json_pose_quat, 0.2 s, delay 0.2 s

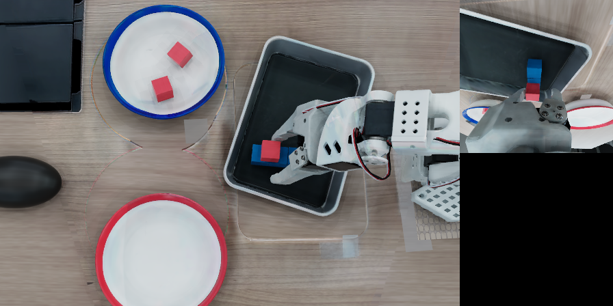R 182 -12 43, 49 -4 -87, 3 100 -3, 35. Camera 234 124 666, 0 -21 -98, -100 -2 0
{"arm": {"position": [0.182, -0.012, 0.043], "rotation": [0.252, 0.012, 0.967, -0.019], "gripper": 0.035}}

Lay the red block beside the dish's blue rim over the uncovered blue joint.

{"arm": {"position": [0.188, -0.020, 0.066], "rotation": [0.264, 0.042, 0.964, -0.012], "gripper": 0.036}}
